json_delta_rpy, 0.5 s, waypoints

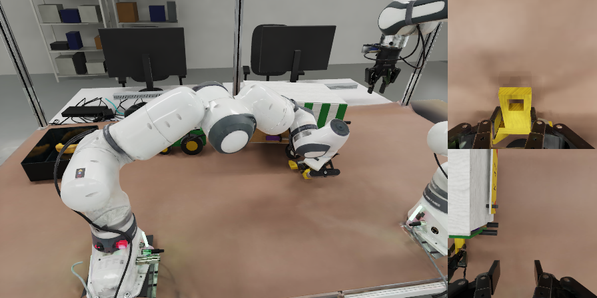R 399 -472 364, 0 0 -100, 3 -100 0, 46. L 328 -202 32, 48 -3 -88, 2 100 -3, 38. Camera -546 287 723, 84 -11 -53, -13 -99 1

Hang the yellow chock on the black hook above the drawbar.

{"right": {"position": {"x": 0.2, "y": 0.1, "z": -0.1}, "rotation": {"roll": 0.0, "pitch": 0.0, "yaw": 0.1}}, "left": {"position": {"x": -1.1, "y": 6.7, "z": 6.9}, "rotation": {"roll": 1.2, "pitch": -1.0, "yaw": 0.6}, "grip": 0.00}}
